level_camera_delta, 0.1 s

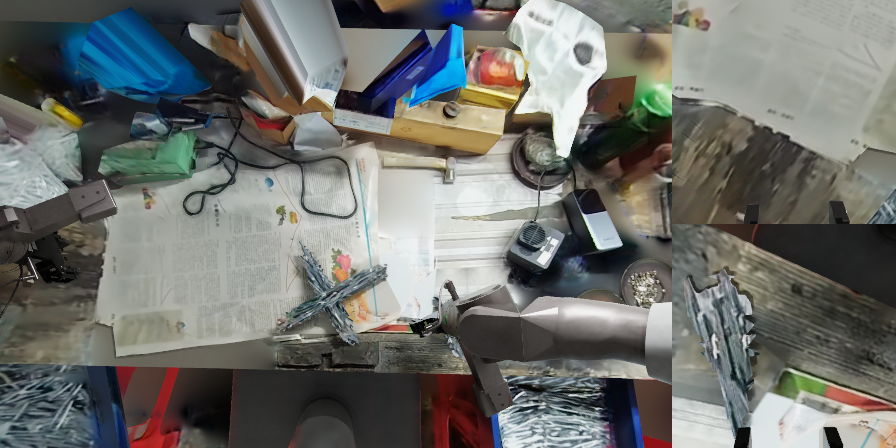R 167 880 22, -10 99 5, -93 -7 -37, 46. L -424 770 112, 0 100 0, 47 0 -88, 44. Camera 932, 0 98 21, 100 0 0

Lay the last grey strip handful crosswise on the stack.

R536505477497487493501 L500500500500500500501
